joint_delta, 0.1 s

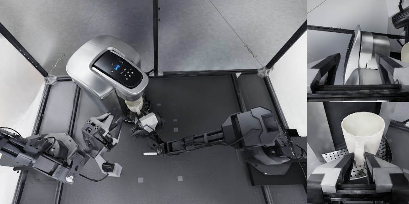R joints 1 38 4 -95 59 128, 166 85 101, 84 45 -31, 48 -88 1, 16. L joints -27 -15 49 -85 -83 138, 73 138 298, 82 -57 -1, -9 -11 -99, 59. Camera -143 18 841, 44 0 -90, -3 -100 -2

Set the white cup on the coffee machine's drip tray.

R494501502493496505524 L500500500500500500501
